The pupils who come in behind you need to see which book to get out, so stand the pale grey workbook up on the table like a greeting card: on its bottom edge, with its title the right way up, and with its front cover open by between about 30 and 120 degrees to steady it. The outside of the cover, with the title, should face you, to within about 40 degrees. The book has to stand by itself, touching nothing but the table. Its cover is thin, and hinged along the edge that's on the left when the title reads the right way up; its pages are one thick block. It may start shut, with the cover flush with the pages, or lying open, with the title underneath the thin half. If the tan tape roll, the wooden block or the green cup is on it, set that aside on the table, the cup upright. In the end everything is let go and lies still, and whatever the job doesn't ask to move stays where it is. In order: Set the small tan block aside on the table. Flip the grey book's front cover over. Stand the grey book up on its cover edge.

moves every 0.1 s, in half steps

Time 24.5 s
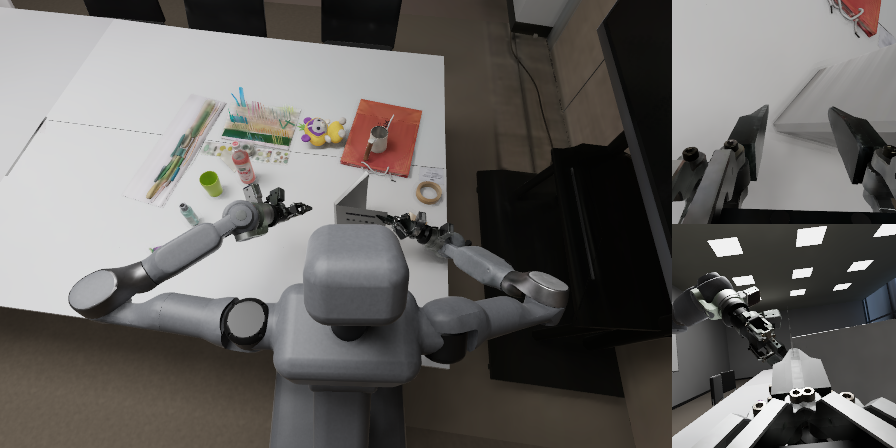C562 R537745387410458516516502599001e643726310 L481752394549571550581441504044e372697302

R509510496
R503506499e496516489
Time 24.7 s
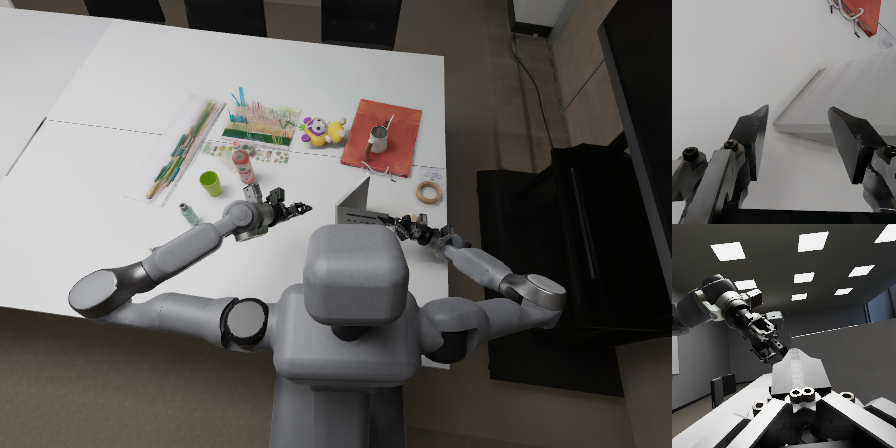C562 R538746387411457515516501599001e643729309 L481752394549571550581441504044e372697302

Re498508490
hold
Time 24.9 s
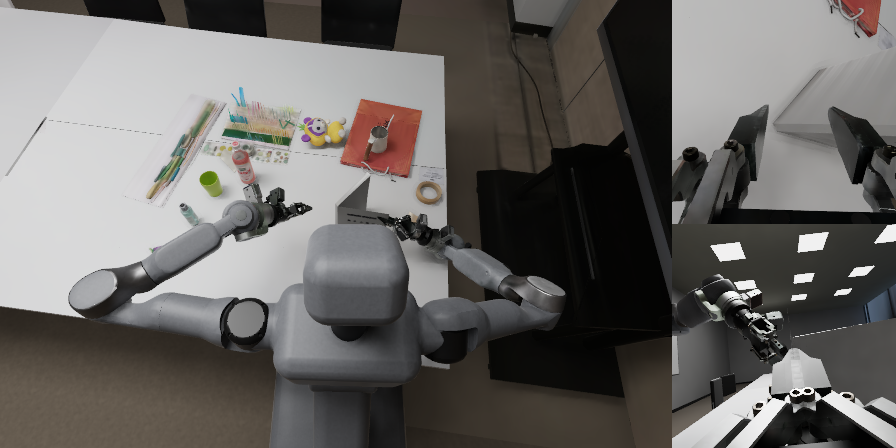C562 R538746386411457515516501599001e643729308 L481752394549571550581441504044e372697302

hold
hold
R499502502500502500516
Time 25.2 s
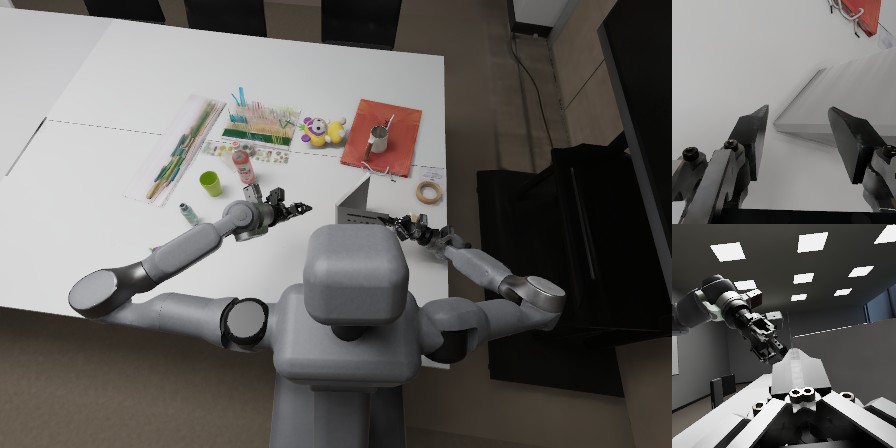C562 R538746387411457516517501599002e643729308 L481752394549571550581441504044e372697302

R499502502500502500516
R499500497500500500512
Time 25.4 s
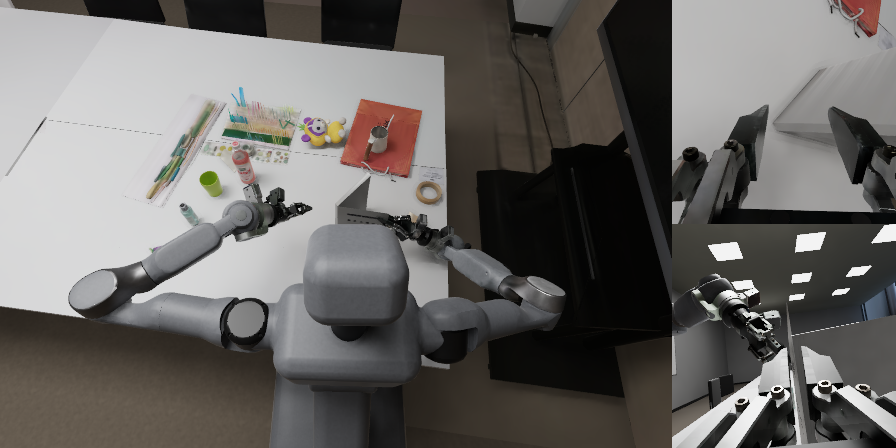C562 R538747387411457516517502598013e643730308 L481752394549571550581441504044e372697302

hold
hold
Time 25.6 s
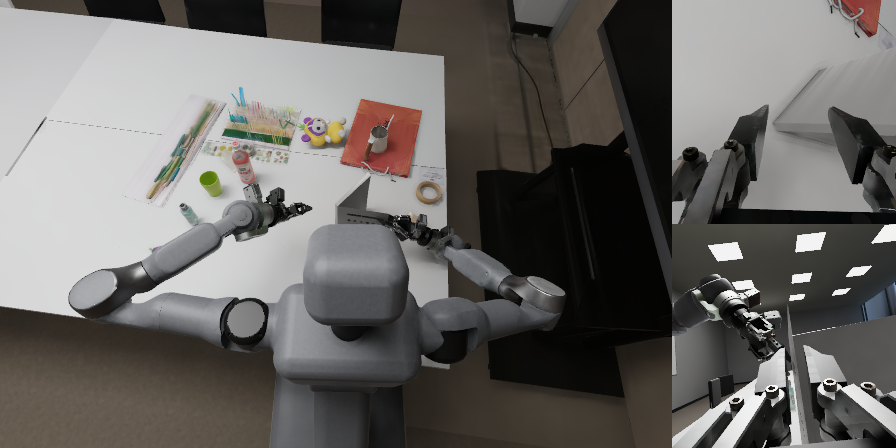C562 R538746387411457516517502599015e643730308 L481752394549571550581441504044e372697302

hold
hold
R504500500500500500517
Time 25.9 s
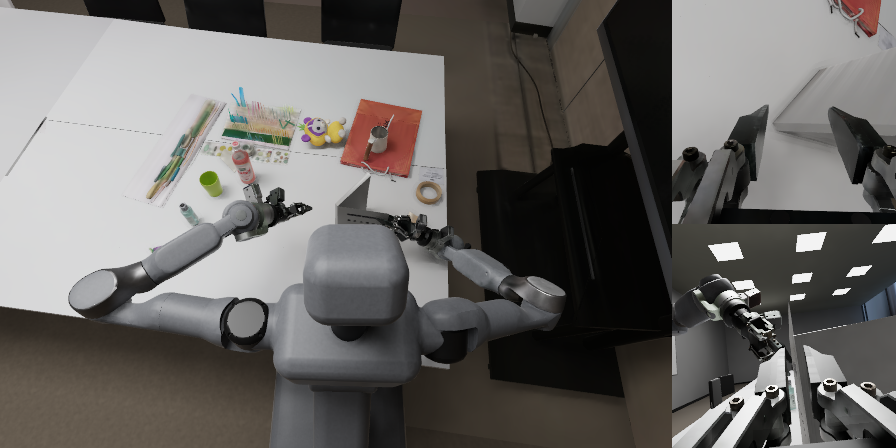C562 R538746386411457516517502599017e643729308 L481752394549571550581441504044e372697302

R506500501500500500517
R530486497500500500512
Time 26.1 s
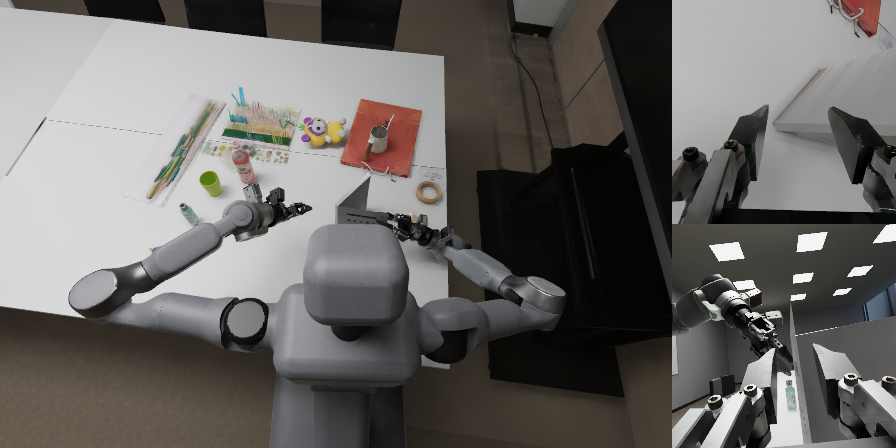C562 R539746386411457516516502599030e643729307 L481752394549571550581441504044e372697302

R555472492e514490458
R542478496e510500458
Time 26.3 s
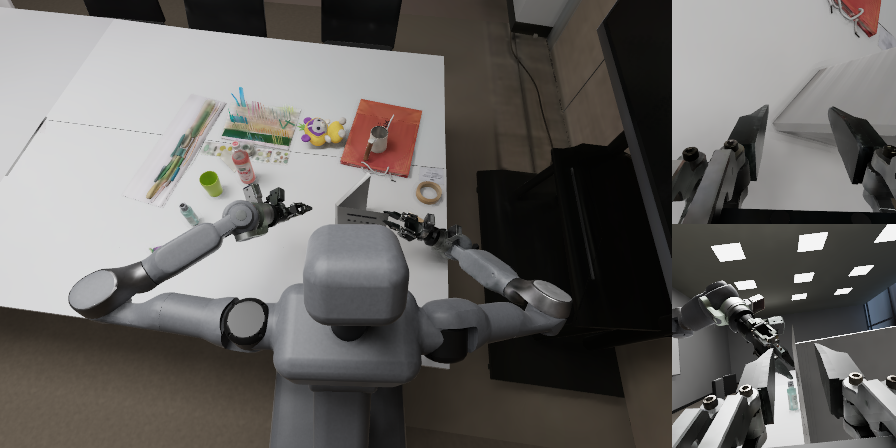C562 R544743385411457516516502599032e644728304 L481752394549571550581441504044e372697302

R545472496500502496500
R557460488499500493500
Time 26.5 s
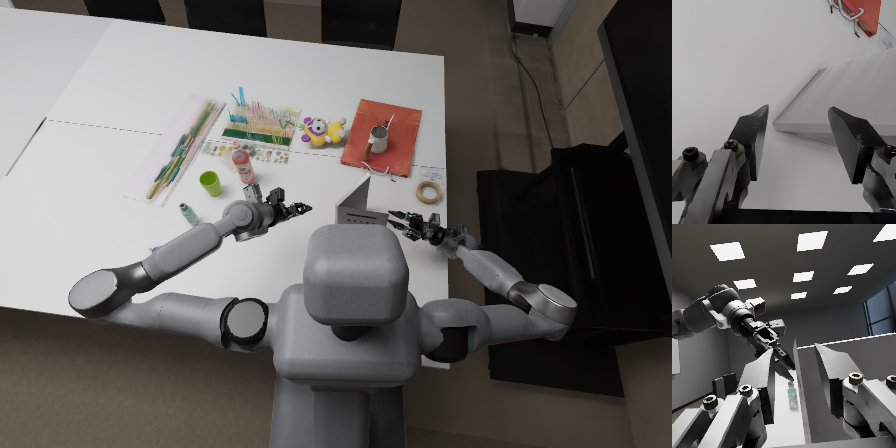C562 R549741384410459516516502599032e646725300 L481752394549571550581441504044e372697302

R574446490498502481508
R575440488496502473508e532400445
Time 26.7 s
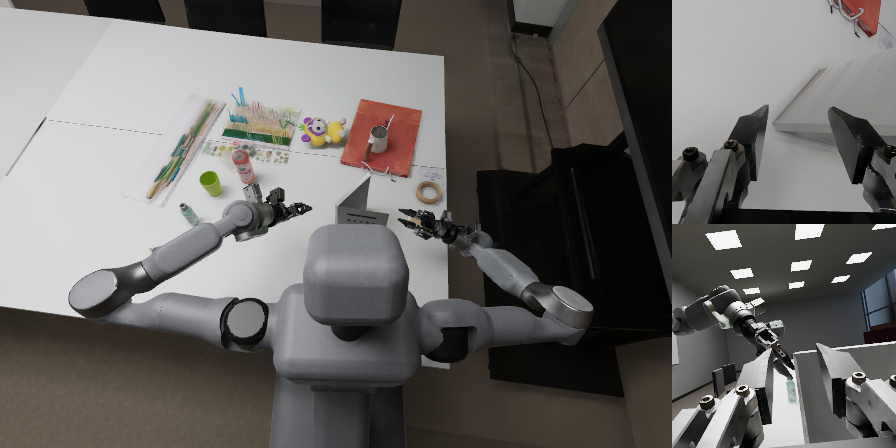C562 R556736383408466517517503599036e649716296 L481752394549571550581441504044e372697302

R546456494499500484506e517440462
R514482498
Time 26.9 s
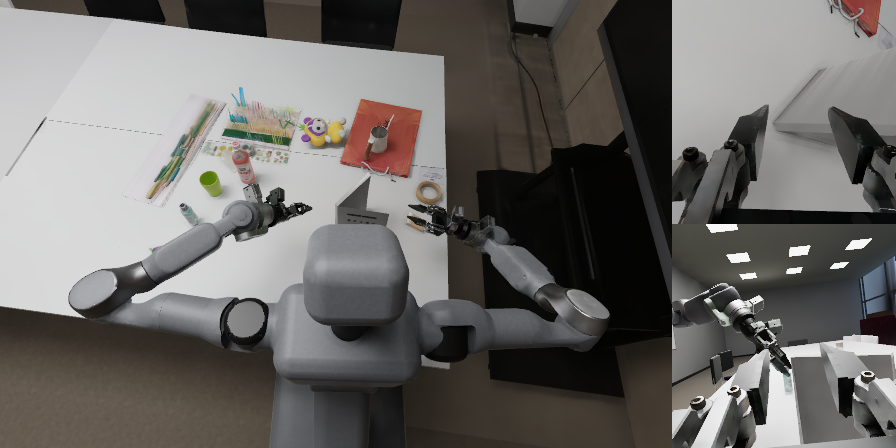C562 R560732383406470517517501598039e651711293 L481752394549571550581441504044e372697302

R497502496
hold
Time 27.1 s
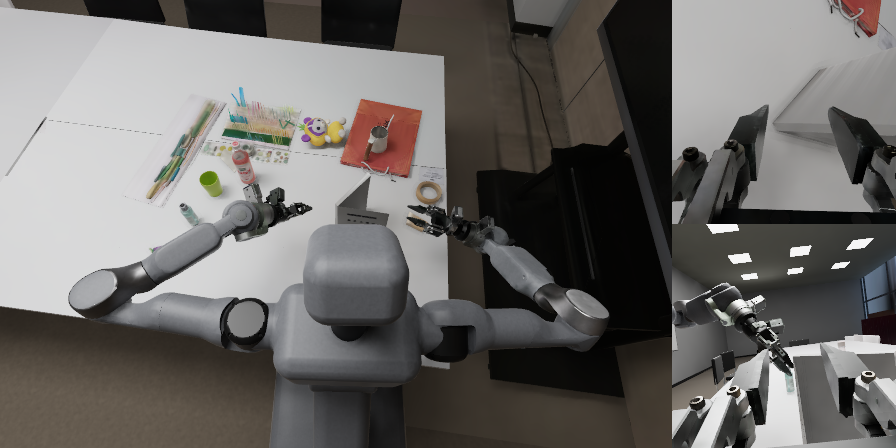C562 R560732383406470517517501599039e651711293 L481752394549571550581441504044e372697302

hold
hold
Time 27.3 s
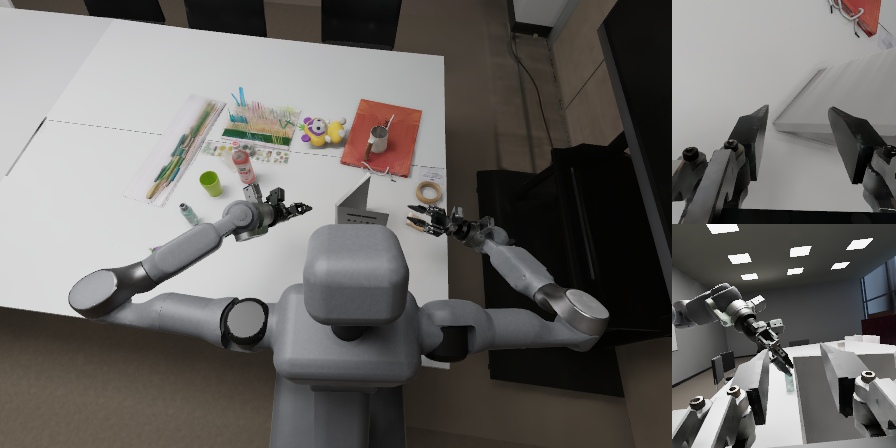C562 R560732383406470517517502599039e651711293 L481752394549571550581441504044e372697302

hold
hold
